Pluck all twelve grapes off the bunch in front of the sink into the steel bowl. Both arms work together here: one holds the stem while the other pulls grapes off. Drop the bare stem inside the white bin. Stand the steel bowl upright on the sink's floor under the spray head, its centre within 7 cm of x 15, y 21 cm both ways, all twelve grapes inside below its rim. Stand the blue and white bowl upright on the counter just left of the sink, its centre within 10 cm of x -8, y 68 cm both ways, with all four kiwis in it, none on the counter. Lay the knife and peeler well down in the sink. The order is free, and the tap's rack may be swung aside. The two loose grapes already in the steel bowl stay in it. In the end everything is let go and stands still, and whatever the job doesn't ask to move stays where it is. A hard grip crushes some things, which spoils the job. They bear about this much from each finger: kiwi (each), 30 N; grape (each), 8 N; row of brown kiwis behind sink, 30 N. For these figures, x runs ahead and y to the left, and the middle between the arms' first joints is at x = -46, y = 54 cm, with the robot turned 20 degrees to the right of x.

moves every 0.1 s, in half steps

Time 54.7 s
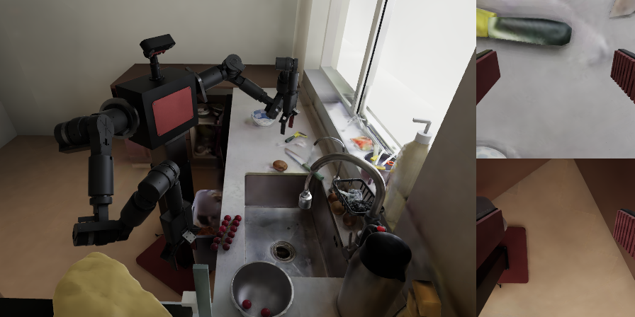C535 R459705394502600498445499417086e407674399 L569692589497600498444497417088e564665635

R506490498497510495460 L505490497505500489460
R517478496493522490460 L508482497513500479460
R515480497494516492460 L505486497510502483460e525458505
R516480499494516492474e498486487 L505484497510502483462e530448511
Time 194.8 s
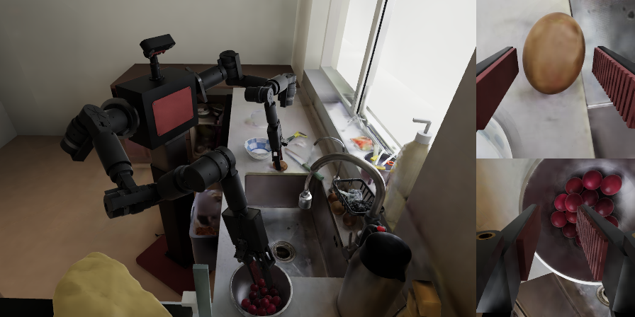C535 R520676356527594479422534553031e438639401 L553698521521597508479513403063e565620585

L505516504
L505518504501498502500
L505516504
L503510501
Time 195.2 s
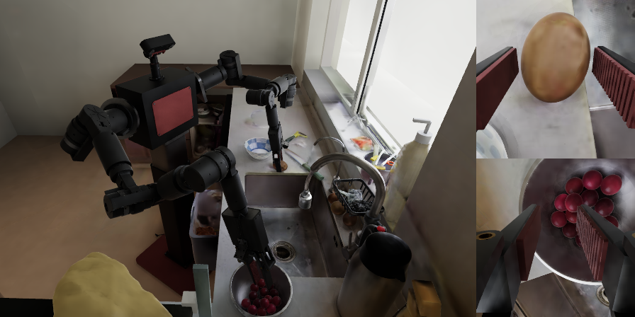C535 R520676356527594479422534553031e438639401 L554701521520598509479513403063e565621586

L503504501500500500495
L501502502500500500495
L500500500500500500495
L500500500500500500494
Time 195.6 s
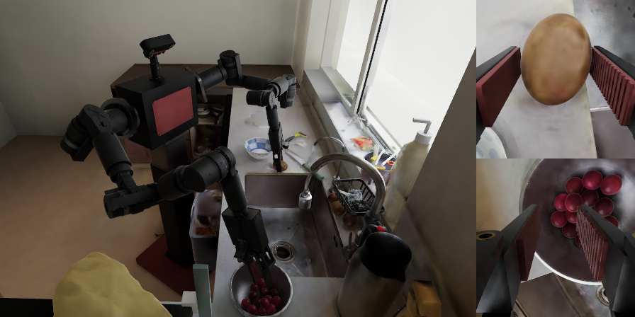C535 R520676356527594479422534553031e438639401 L554702522520598509479513403057e566621586

L500500500500500500494
L500500500500500500494
L500500500500500500494
L500500500500500500494
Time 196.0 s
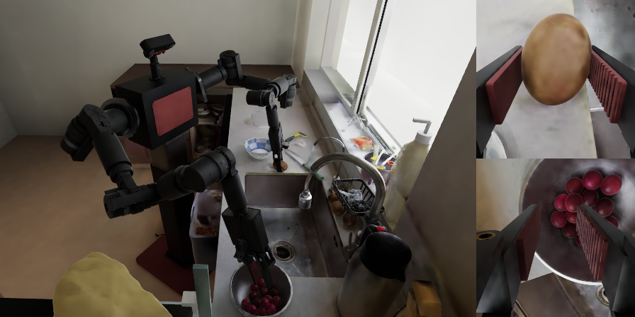C535 R520676356527594479422534553031e438639401 L554702522520598509479513403048e566621586

L500500500500500500494
L500500500500500500494
L500500500500500500494
L500500500500500500494
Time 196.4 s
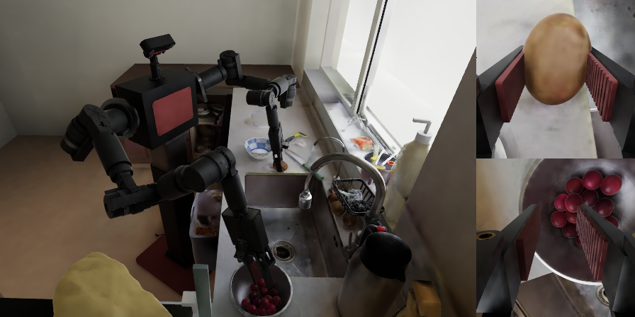C535 R520676356527594479422534553031e438639401 L554702522520598509479513403043e566621586

L500500500500500500495
L500500500500500500495
L500500500500500500507
L500498500
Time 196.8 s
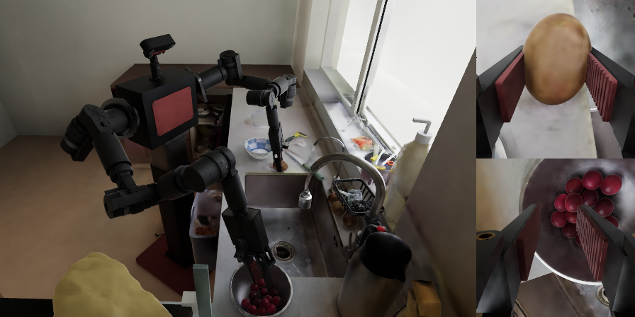C535 R520676356527594479422534553031e438639401 L554702522520598509479513403043e565621586

L499488498
L496478498
L495472496
L494470495
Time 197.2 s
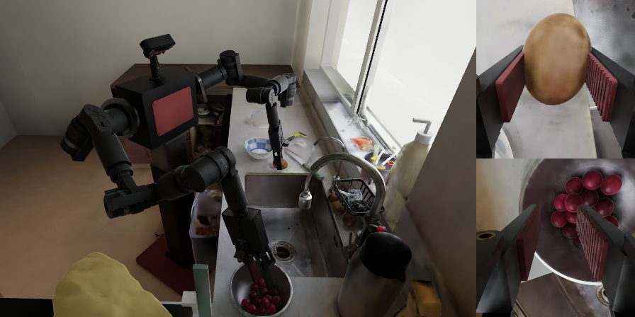C535 R520676356527594479422534553031e438639401 L553698521520597509480513403043e565619586

L497480495
L495480496
L495474496
L495478496
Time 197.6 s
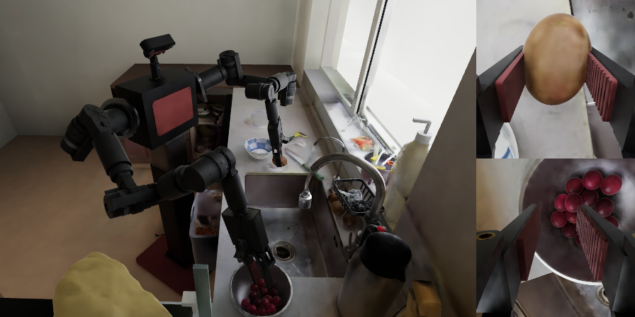C535 R520676356527594479422534553031e438639401 L552694521520597509479513403043e565617584

L498490497
hold
hold
hold
L485484525501510509500e512494521
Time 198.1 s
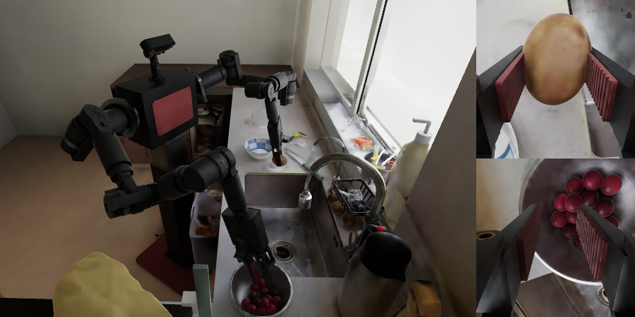C535 R520676356527594479422534553031e438639401 L551693521519598509478513403043e565616586

L453444576504540524500e536480563
L436414623506562530500e549468597
L453426609502550521500e538472588
L483464553498522508500e519488545
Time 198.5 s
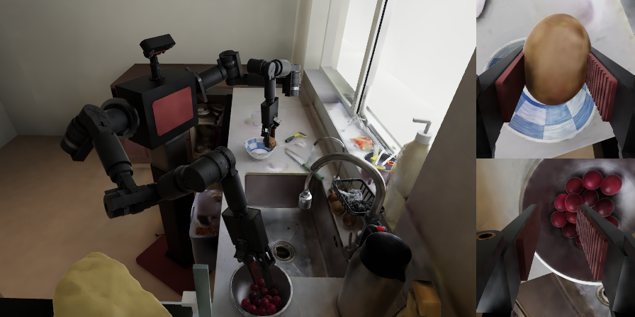C535 R520676356527594479422534553031e438639401 L541679540507600507445510417043e572612599

L499492513
hold
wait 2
L491534530517504496500e493514478
L475588585544516487500e476546444
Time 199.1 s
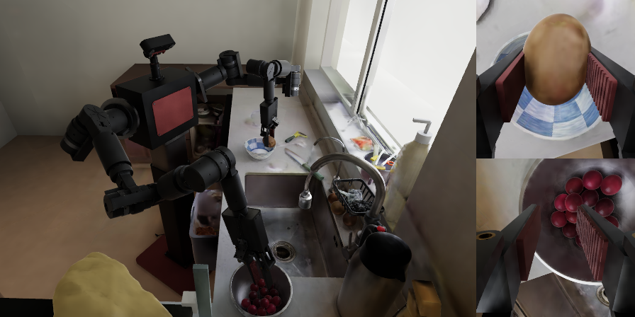C535 R520676356527594479422534553031e438639401 L541684545509598515443518420043e571613598

L471594600549520483500e470556435
L481550554526514492500e482532464
L495512513506504498500
hold
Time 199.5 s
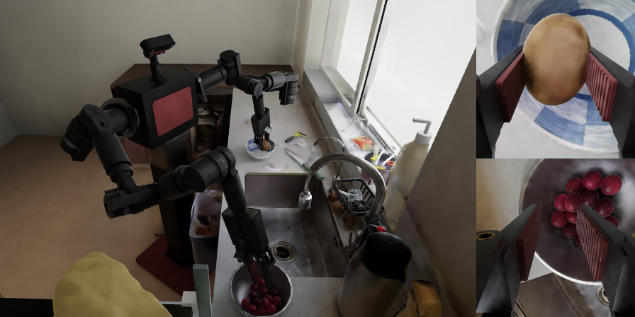C535 R520676356527594479422534553031e438639401 L537693556516594531438534429043e568620591

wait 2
L501512502
L501522504
L499520503
L502516503
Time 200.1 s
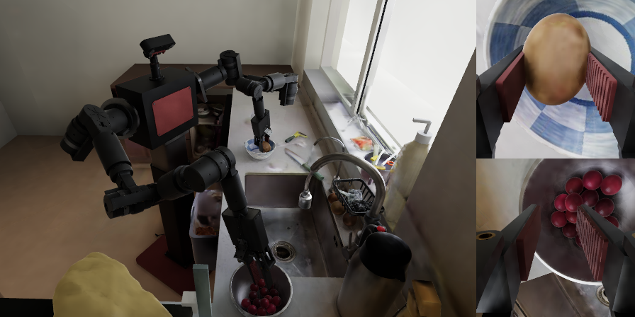C535 R520676356527594479422534553031e438639401 L538696556516594530439534428043e568621591

L502516503
L501510502500500500515
L500504500500500500515
L500500500500500500512
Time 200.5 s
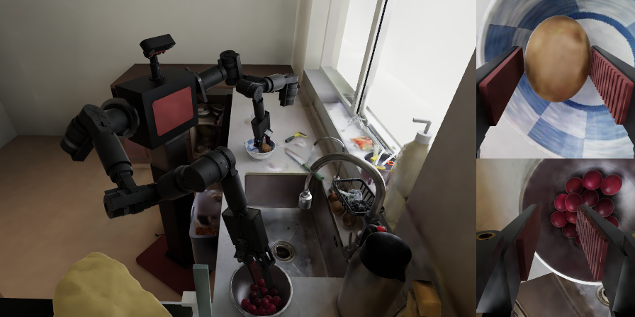C535 R520676356527594479422534553031e438639401 L538698556516594530439534428055e569622592

hold
hold
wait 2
L499488498
L498476497
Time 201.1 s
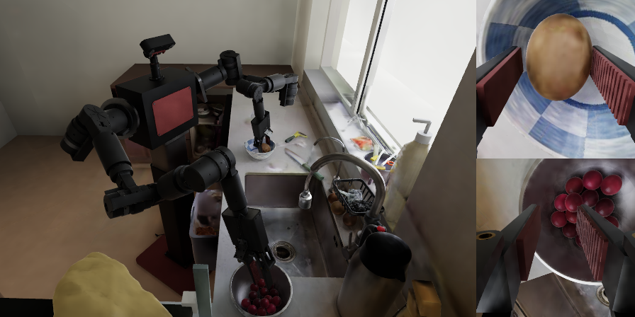C535 R520676356527594479422534553031e438639401 L538697556516594531439534429056e568621592

L499482498
L498480497
L498474497
L499480496
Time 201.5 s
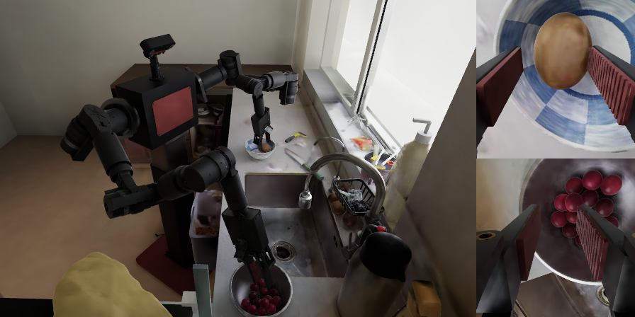C535 R520676356527594479422534553031e438639401 L538692556516594531439534429056e568619591

L498482494500500500520
L497476495500500500520
L498480497500500500515
L499492498
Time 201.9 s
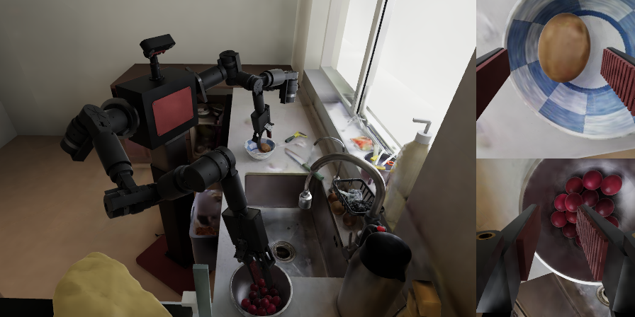C535 R520676356527594479422534553031e438639401 L537689555516594531439534429075e568616590

hold
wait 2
L500490486497490502500e502470503
L499466445487462509500e503410515
L507438401474440515500e499368530
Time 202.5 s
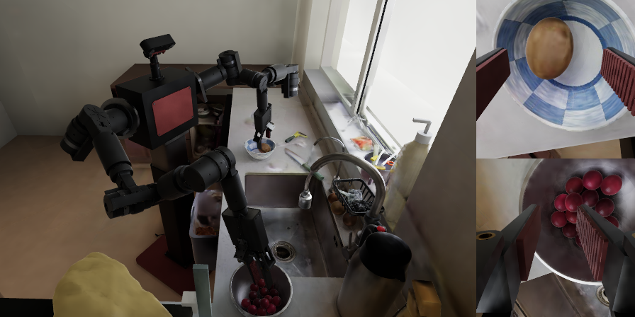C535 R520676356527594479422534553031e438639401 L536685547506596527450526417075e568608591

L514434401472446512500e495388532
L514462449483474504500e496446519
L507488488496494501500
hold
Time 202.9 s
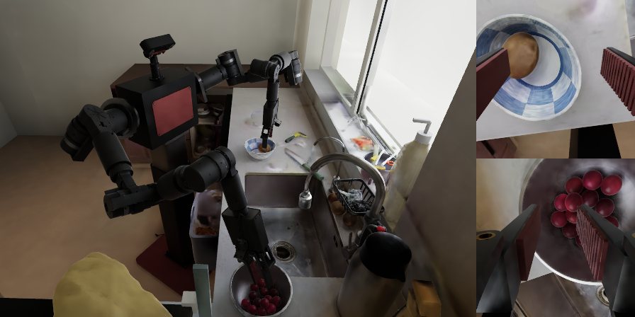C535 R520676356527594479422534553031e438639401 L538678538499598518465516408075e567595594

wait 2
L502508489500494500500e497500492
L508526456498478497500e488498475
L522552412493458490500e476496454
L546574376487440485500e463496435
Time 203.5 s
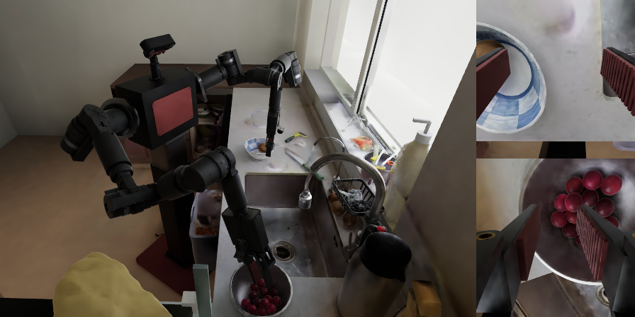C535 R520676356527594479422534553031e438639401 L541686525499599514488514402075e563595588

L582582350481428476500e451496425
L621576333473424468500e441498417
L654556328466426460500e435502419
L676524332458434456500e433504422
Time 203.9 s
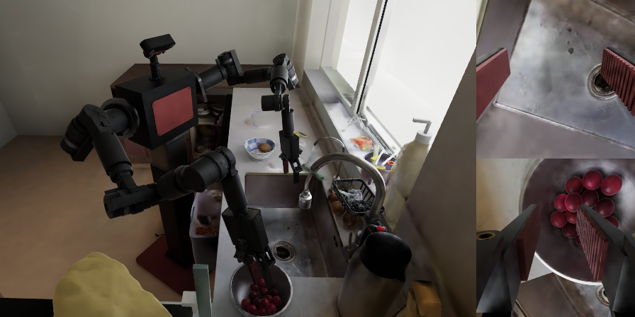C535 R520676356527594479422534553031e438639401 L567699491519598496543488410075e552595573

L676486343455446456500e435504433
L654452364457460459500e440506444
L616440394466474468500e452506458
L567456435478488479500e471504476
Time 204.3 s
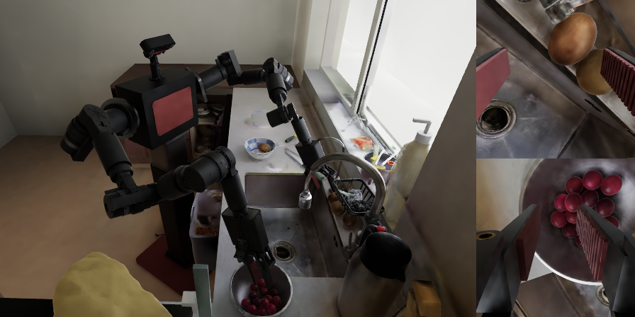C535 R520676356527594479422534553031e438639401 L595691466546586479557453432075e542596563

L525480473490496492500e490500492
L503496493
hold
hold
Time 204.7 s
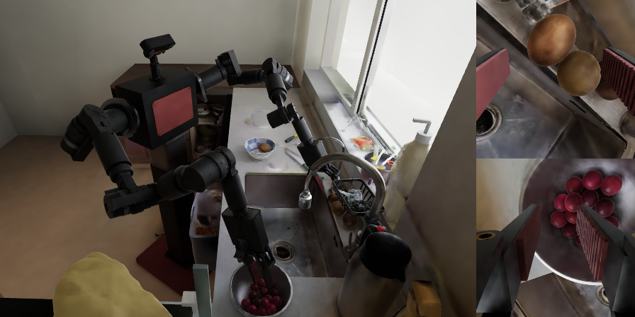C535 R520676356527594479422534553031e438639401 L597690464547585477557451434075e541596562

hold
L507510500500500500495
L513520498500502500495
L511516498500502500495
L510518500501502502494
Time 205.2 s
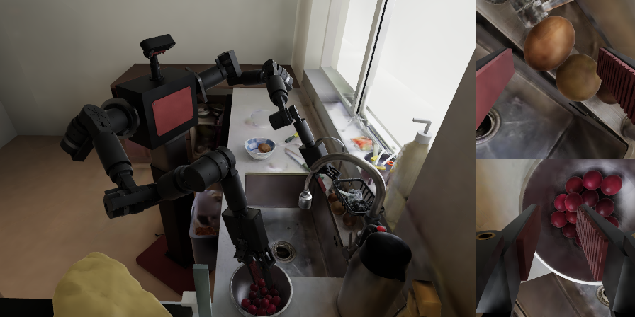C535 R520676356527594479422534553031e438639401 L599692463547585477556451433069e541598562

L512522499501502502494
L510518500501500502495
L510520500501502502500
L513524498
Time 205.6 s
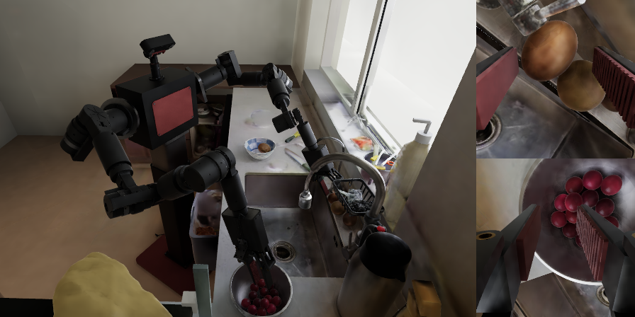C535 R520676356527594479422534553031e438639401 L602696463546585477555451432063e541602561

L510518500
L506516498500502500500
L508516497
L507514500
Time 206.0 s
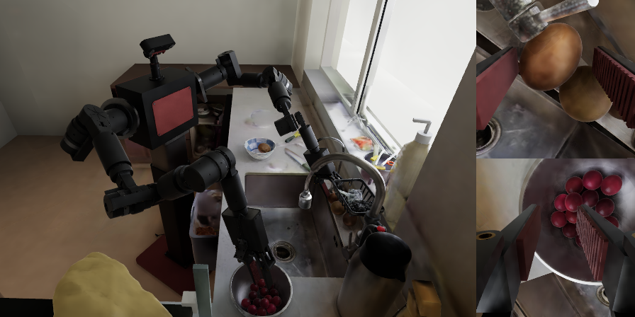C535 R520676356527594479422534553031e438639401 L603699463546586476555452432063e542605561

L504512499501502502500
L502506499501502502495
L502502499500498500495
L500500500500500500495
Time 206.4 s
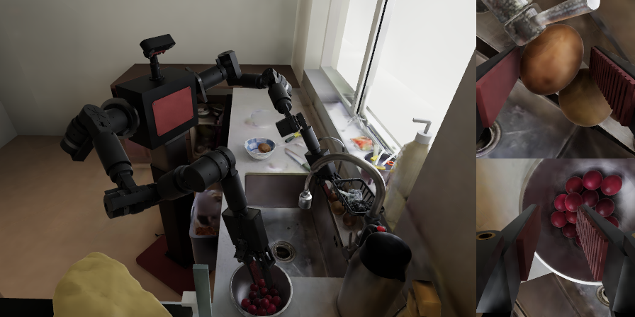C535 R520676356527594479422534553031e438639401 L604700463546586476554452431058e541606560

L498502501500500500494
L500502500500500500495
L500500500500500500494
L500500500500500500494
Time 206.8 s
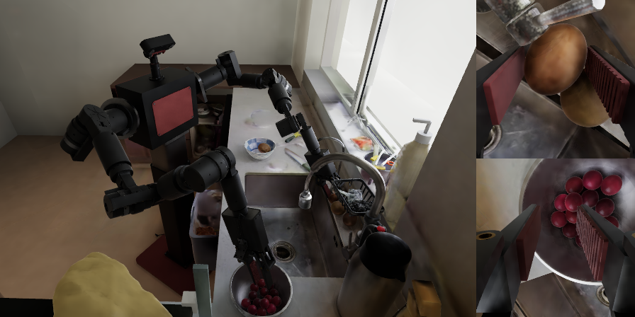C535 R520676356527594479422534553031e438639401 L604700463545586476555452431051e541606560

L500500500500500500495
L500500500500500500494
L500500500500500500494
L500500500500500500495
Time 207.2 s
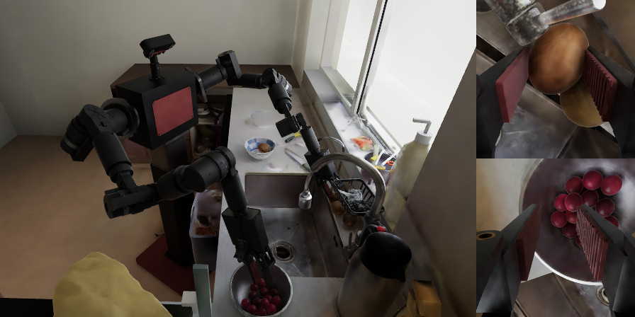C535 R520676356527594479422534553031e438639401 L604700463545586476555452431042e541606560

L500500500500500500494
L500500500500500500494
L500500500500500500495
L500500500500500500494
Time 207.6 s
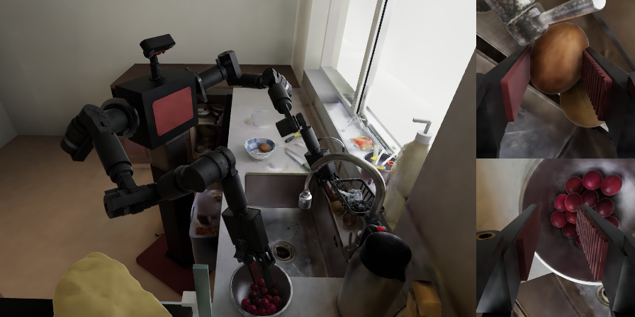C535 R520676356527594479422534553031e438639401 L604700463545586476555452431039e541606560

L500500500500500500507
hold
hold
L500498500
L492494498
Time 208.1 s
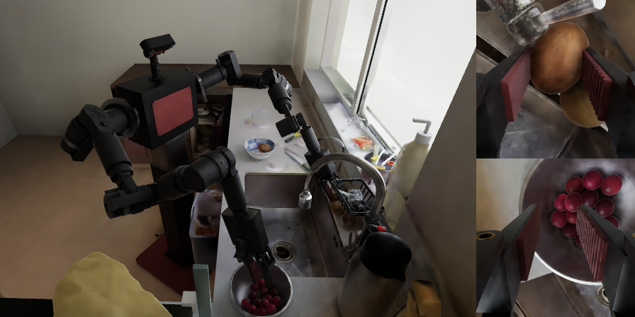C535 R520676356527594479422534553031e438639401 L604700463545586476555452431039e541606560

L487494499498502501500
L484494499
L490494500
L490494500498500501500
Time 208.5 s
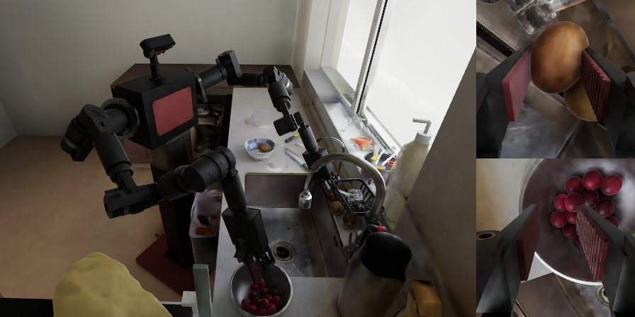C535 R520676356527594479422534553031e438639401 L601700463544586475554452431038e542604561

L488496501
L490494500497502499500
L491494501
L494494502
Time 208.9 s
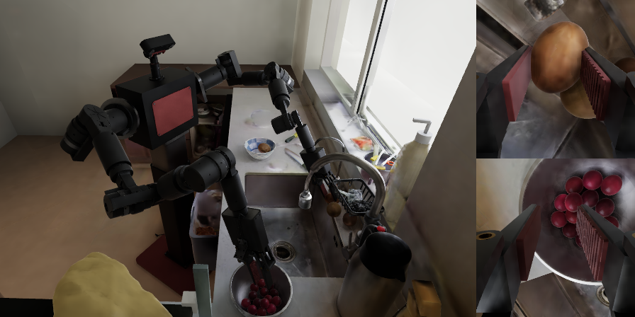C535 R520676356527594479422534553031e438639401 L599699463544586474554451432038e544601563

L493496500498502501500
L494496499
L496496501
L496496501
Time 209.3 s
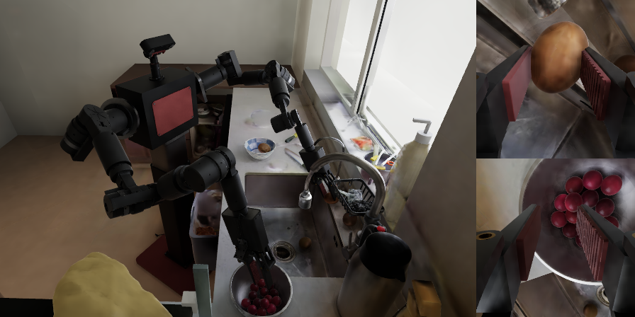C535 R520676356527594479422534553031e438639401 L598698463543586473554451431038e545599564

L496498501
L496498501
L494496499497502499500
L494496499
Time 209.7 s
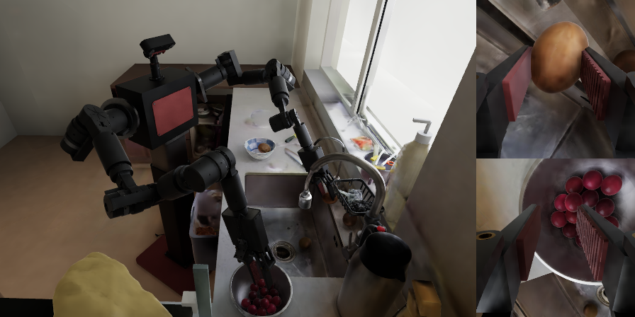C535 R520676356527594479422534553031e438639401 L596698463543586472554450432038e545598565

L497496499
L497496499
L496498501
L496498501
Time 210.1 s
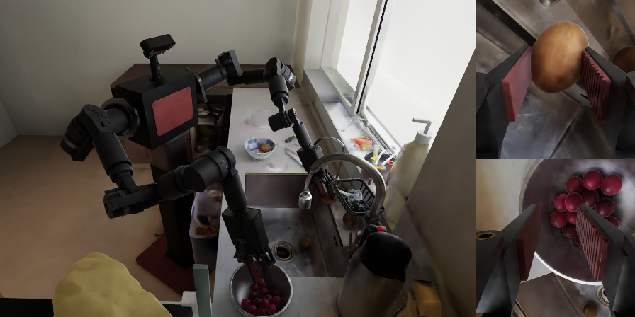C535 R520676356527594479422534553031e438639401 L595698463543586471553450432038e545597565

L496498501
L497496499498500501500
L497496499
hold
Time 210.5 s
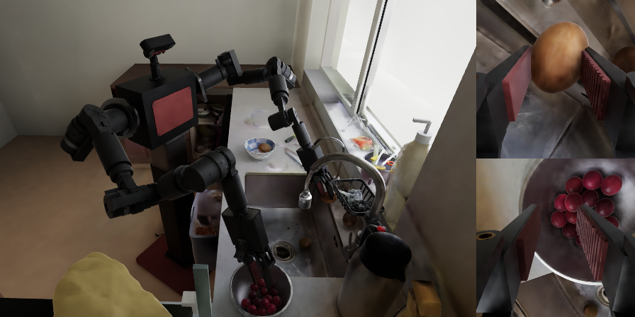C535 R520676356527594479422534553031e438639401 L595697463543586471554450432038e546596566

hold
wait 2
L500500500502504499500e500500500
L497496499507514493500e497498499
L493494497516526484500e494498495
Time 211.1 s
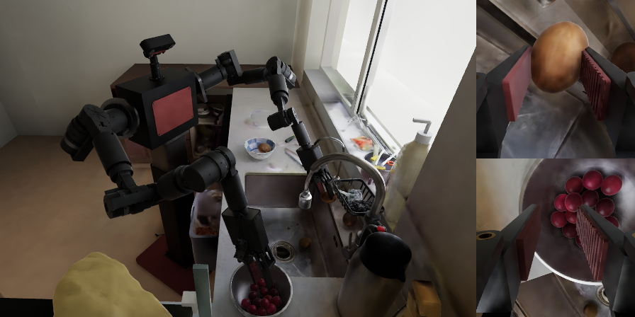C535 R520676356527594479422534553031e438639401 L595697463544585471547451426038e546596566

L489490495523538477500e489498491
L487488495528546474500e486496490
L486484493531550471500e486496490
L486480490532552469500e485496489
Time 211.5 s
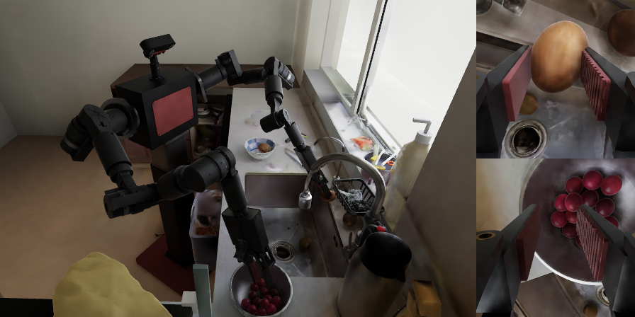C535 R520676356527594479422534553031e438639401 L593694462551581472509463408038e543595564

L485480489532550469500e483496490
L485480489531546471500e483498490
L487480487526540475500e486500490
L488484489521530481500e490500492
